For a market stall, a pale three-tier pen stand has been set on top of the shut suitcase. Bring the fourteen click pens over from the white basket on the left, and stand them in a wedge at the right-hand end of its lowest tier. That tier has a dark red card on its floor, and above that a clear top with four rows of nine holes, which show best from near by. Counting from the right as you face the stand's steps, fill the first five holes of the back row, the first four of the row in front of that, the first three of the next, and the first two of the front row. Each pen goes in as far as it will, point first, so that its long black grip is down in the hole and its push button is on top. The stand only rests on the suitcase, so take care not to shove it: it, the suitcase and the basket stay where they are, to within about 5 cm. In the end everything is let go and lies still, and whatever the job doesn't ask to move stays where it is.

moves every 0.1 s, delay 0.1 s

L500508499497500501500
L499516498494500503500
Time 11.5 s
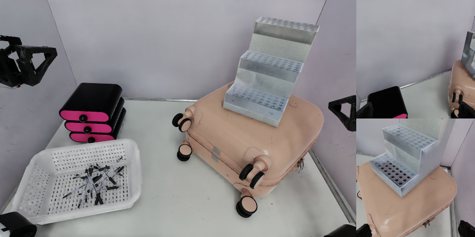C541 R596568339486544588598495518091 L432544354542504590590504457091

L499539496485500507460
L498558494478500510460
L497582492468500514460
L495598489462500517470
L494607487458500518476
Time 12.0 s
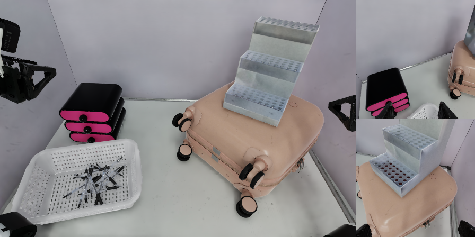C541 R596568339486545588598495518091 L432560354541526587590505457040

L494612486456500519490
L495612485455500518500
L495609483455499517500
L495601482458499516500
L495593481460499514500
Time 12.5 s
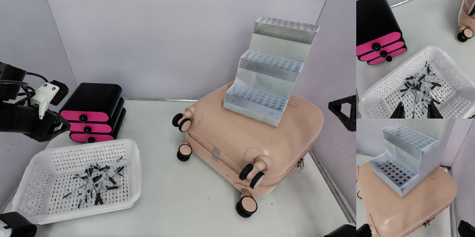C541 R596568339486545588598495518091 L430601351526576560589505455023

L495580482466499512500
L496569484470498510500
L497553486476498507500
L498543488480498505500
L499531490485498503500
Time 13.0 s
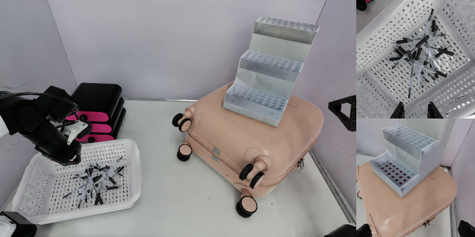C541 R596568339486545588598495518091 L428631347508597524589503455023

L500522492490498501500
L502511495494499499500
L502505496497499498500
L502503496497499498500
L501502496498499498500
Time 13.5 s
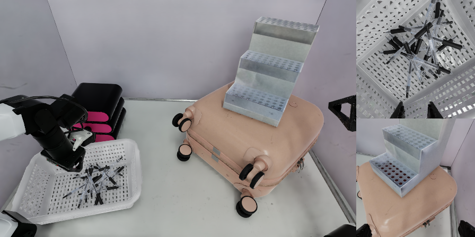C541 R596568339486545588598495518091 L427638346505599515589502455023

L501502495498499498500
L501502495498499498500
L501502496
L501501497
L500500498
hold
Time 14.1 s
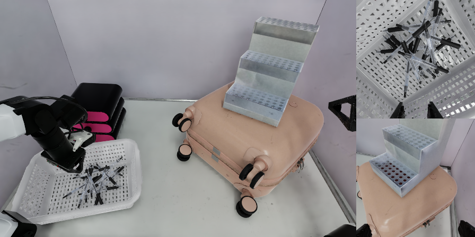C541 R596568339486545588598495518091 L428638345506599513590500456023

hold
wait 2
L503501498498494502500
L507503497497487503500
L516507494496472508500
L522511492495459512500
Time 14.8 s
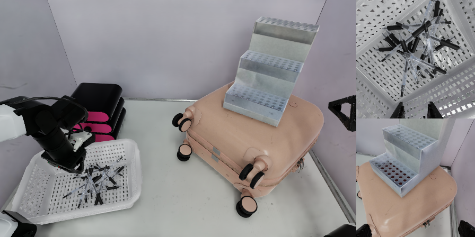C541 R596568339486545588598495518091 L430640344505599511593499464023

L526511493499448516500
L525508497505441518500
L521511499513439518500
L517514500518440518500
L508521502521448516500
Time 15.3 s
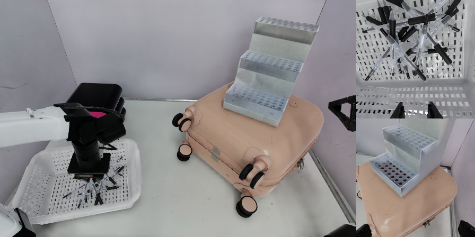C541 R596568339486545588598495518091 L441646340485599506598514514023

L504524506522456514500
L498525511520468510500
L494528512516478508500
L489527511512487506500
L489524511509494505500
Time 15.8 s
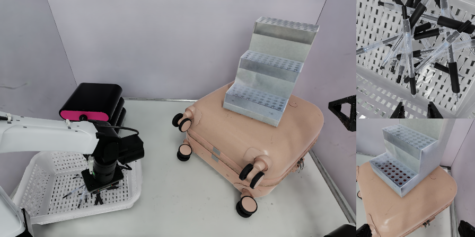C541 R596568339486545588598495518091 L442656339469595511579519558023

L491518511507498504500
L492514511505500504500
L493509509504500504500
L493505507503501505500
L493502506503501506500
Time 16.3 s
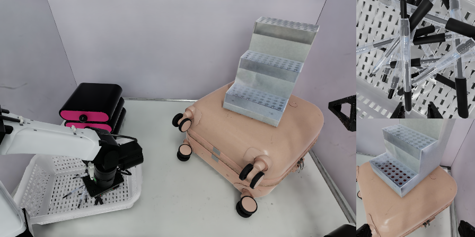C541 R596568339486545588598495518091 L441662340470594514577516562023

L493501505503502506500
L492501504502502506500
L492501504502502506500
L492501503502501506500
L494500502501501505500
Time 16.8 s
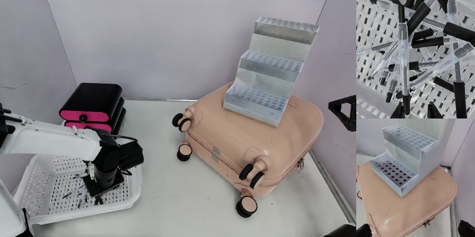C541 R596568339486545588598495518091 L441663341468594515577516562023

L496499500500501503500
L497499500
L498499499
L499499498
L499499498
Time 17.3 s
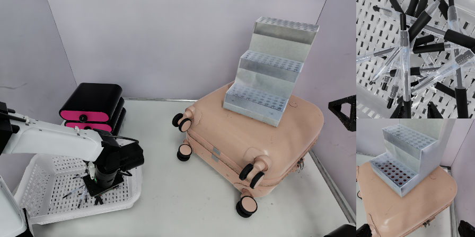C541 R596568339486545588598495518091 L440663342465592517577518562023

hold
hold
hold
hold
hold
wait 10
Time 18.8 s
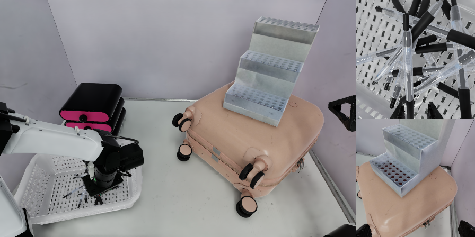C541 R596568339486545588598495518091 L439663341465592516577519561023

L501499499
L500501499
L499501499
L498504500
L497507500
L496509501
L497511502
L499510503
L500510504
L500509504
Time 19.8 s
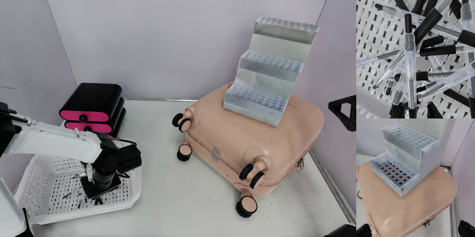C541 R596568339486545588598495518091 L437665341465592515577519561023

L500508503
L500507502
L500506501
L500506501
L500506501
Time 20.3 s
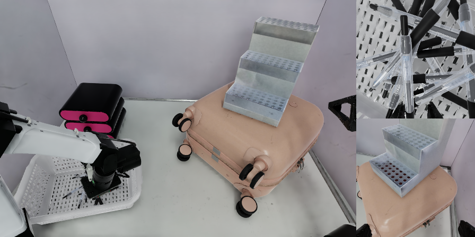C541 R596568339486545588598495518091 L438666342466593516577518561023

L500505501
L499504501
L499502500
hold
hold
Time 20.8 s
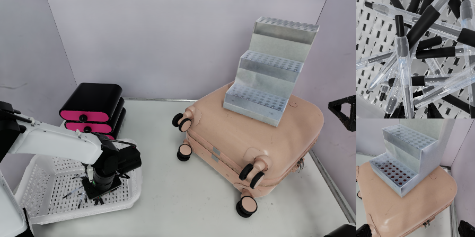C541 R596568339486545588598495518091 L438667342466593516577518561023

hold
L499500500500500500476
L499500500500500500476
L501500501501500500486
L508502502502499496493
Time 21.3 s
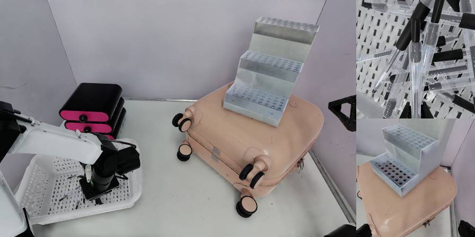C541 R596568339486545588598495518091 L435667341462591515577522560008

L508502502502499496493
L507502503502498496493
L507502503502498496493
L507502503502498496493
L507502502502498496493
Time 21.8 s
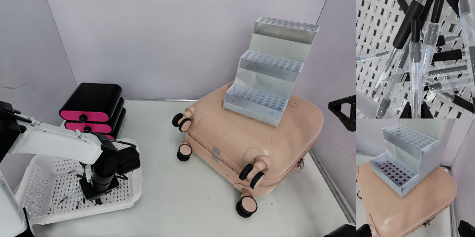C541 R596568339486545588598495518091 L435667341462591515577522560008

L507502503502498496493
L507502503502498496493
L507502503502498496493
L507502502502499496493
L507502502502499496493
R495500500499499502500 L508496502502498496493
R490500501499498503500 L509490502502498496493
R476500502497496508500 L512475501502498496493
R466499504495495511500 L514459500502498496493
R453498506492495516460 L517444499502498496493
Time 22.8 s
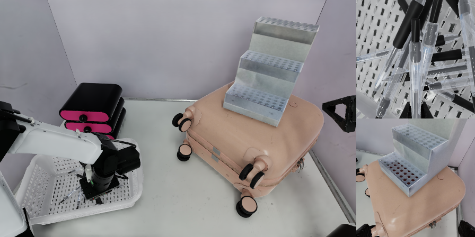C541 R588569339475546585596500528091 L437665342464592516577519561008

R446496507490497519460 L512435494
R441491507489498521460 L508432488498501502493
R439488507489498523474 L506431485496502504493
R500500500500500500480 L500500500500500500493
R500500500500500500492 L500500500500500500493
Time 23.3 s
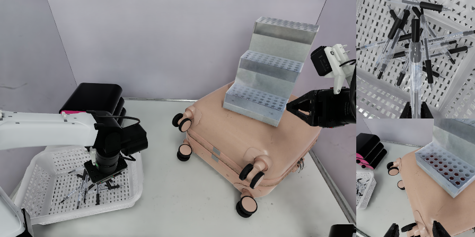C541 R566573341460556573591517537031 L447646344472594520578511561008

R511498495 L493511498
R502493494 L502492501
R500496497 L503489503
R500497499 L501490501
R501496498 L500490501
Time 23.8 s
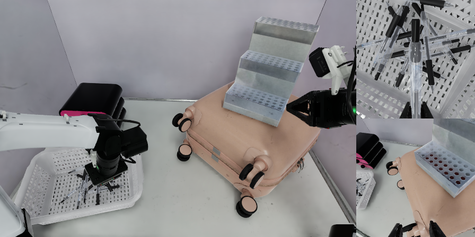C541 R567573341461556573592517536027 L446650344471594519578512562008

R501495498 L500490501
R501496498 L499491500
R501496498 L497494498
R502495499 L495496497
R502495499 L496497498
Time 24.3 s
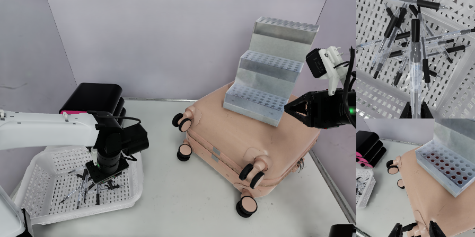C541 R566573341461556573592516537027 L447648344471594519578511562008

R502497500 L498498500
L499498501
L500498501
L501498501
L501499501
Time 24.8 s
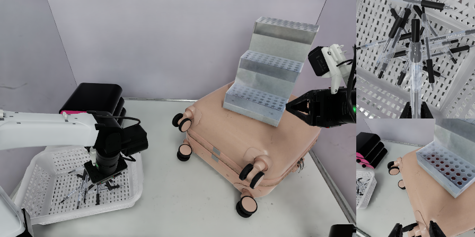C541 R567572341460556573591517537027 L446648343471594519578512562008

hold
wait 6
R494501501498499501500 L501496501
R487500502497499503500 L501491500
R469499503494497508500 L503480499
R454495503491495513500 L503470496
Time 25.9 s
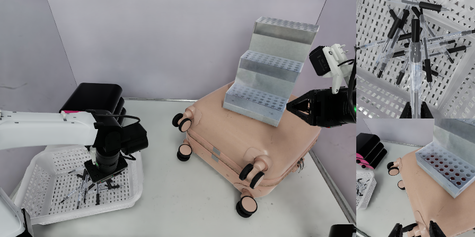C541 R566573341460556573591517537027 L447646344472594520578511562008

R437493506488494517500 L503463494
R428488506486494521500 L502460491
R425485505485494523500 L503457490498500502493
R425484503484493523500 L505456490497501502493
R429480501485494523500 L515453491494509498493
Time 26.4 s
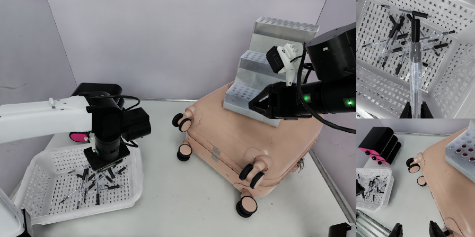C541 R545575345451562562587533537027 L451631344475594522579506561008

R430481500485494521500 L523455491491517495493
R436483499486494518500 L535459492489531489493
R443486499488494516500 L544464492487544484493
R455487498491496513500 L550469492491555480493
R464487496494496510500 L555472495496562476493
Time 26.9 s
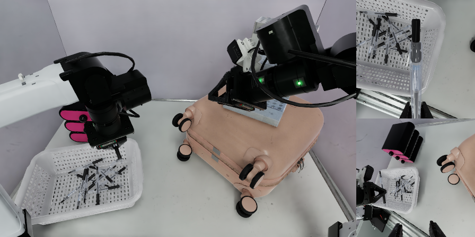C541 R522572348439561550579552533027 L462610345497597525592493538008

R474486495496497509500 L559475497504566475493
R481487496497497507500 L564469502512568469493
R489491496498498506500 L568461504521568466493
R491491496499497505500 L569457504527567465493
R492493495499497504500 L564462504530561468493
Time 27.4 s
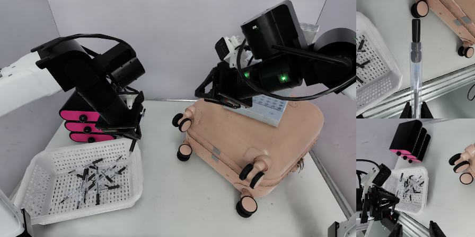C541 R516571348436560548576556532027 L480600344538591518590469468008

R492494496499497504500 L561466504531555471493
R492493496499497504500 L554470504529545474493
R493494496499498504500 L548470503527538476493
R494494498499498503500 L539472502521529480493
R496496499 L532474501516522483493
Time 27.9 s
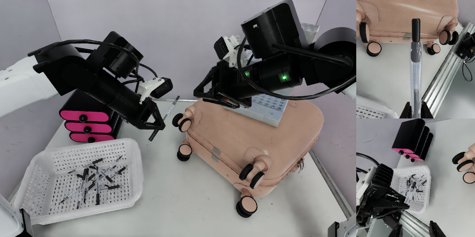C541 R515570347434559546574558533027 L496592345567573514551469420008

R498498500 L525480500510516487493
L520485500506511489493
R501502501 L517487500504509491493
R501502501 L516489500503507492493
R501501501 L515490500502507492493
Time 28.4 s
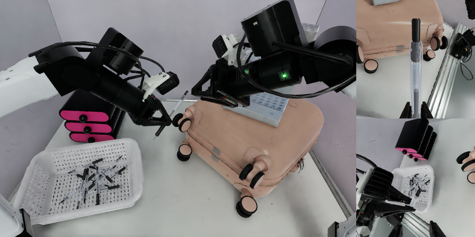C541 R514569346432558545573560533027 L499589345573568512540474412008

R501501501 L515490500502506492493
R501501501 L513491501502505493493
R501501501 L511494501501504495493
R501501501 L507497501500502497493
R501501501 L504499501
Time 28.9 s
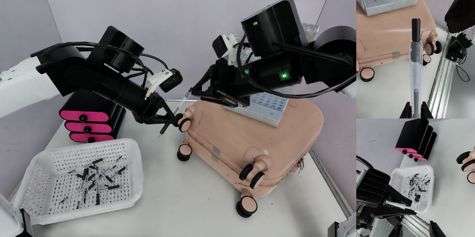C541 R514569346432558545573560533027 L503586345577563510533473410008

L501498501
L499498501
L498499501
hold
hold
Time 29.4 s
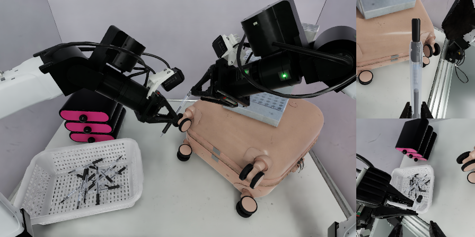C541 R514569346432558545573560533027 L503586345578562509532473409008

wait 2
R498503502
R496506504
R492510508
R488514510501501500500
R485517512
R484520513
R486516513
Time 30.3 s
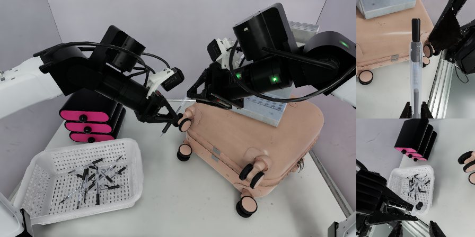C541 R511572348432559545573559533027 L503586345578562509532473409008

R489512512
R494507509
R497505507
R498504505
R499505504
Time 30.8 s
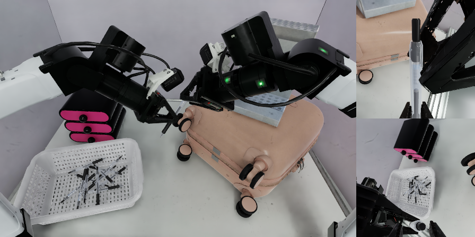C541 R508575350432558545573560533027 L503586345578562509532472410008

R500505504
R500506504
R500505503
R500503502
hold
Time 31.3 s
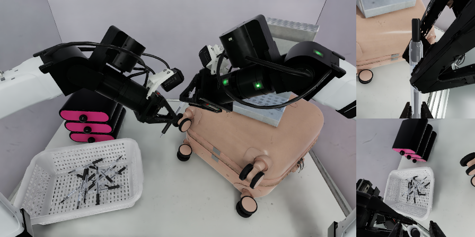C541 R507577351433559545574559532027 L503586345578562509533472410008

hold
hold
hold
hold
hold
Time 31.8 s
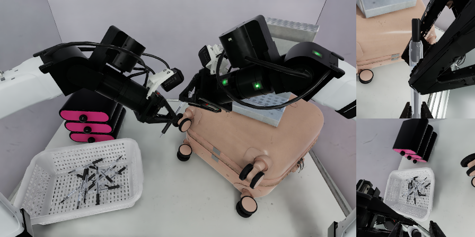C541 R507576351432558546573559533027 L503586345578562509533472410008

hold
hold
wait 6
R502499498501500500473
R502499497501500500473
R503499498501500500486
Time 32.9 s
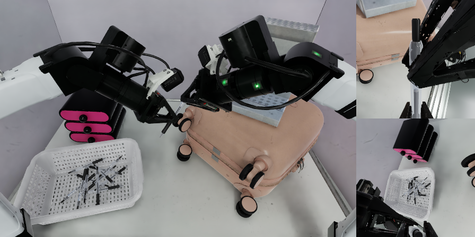C541 R507576351432557545573560533012 L503586345578562509533473410008

R505502498500501498491
R505503498500500497491 L497499498499500500515
R505504498500500497491 L495498498499500500515
R510498500501500496491 L488495497499500501514
R513491503 L483492497
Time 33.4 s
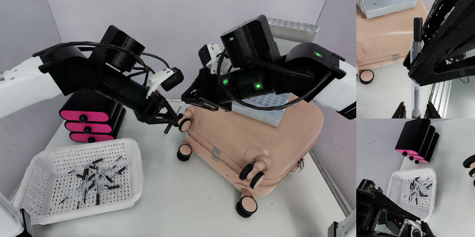C541 R507576351432558545573560534009 L503586346577563510533473410022

R532477512506504496492 L472499497499494502500
R548462521511507495492 L464508496498490504500
R567455528518511489492 L449529496496481508500
R580453531523514484492 L438547499495474512500
R587460531525516478492 L430561504494467515500
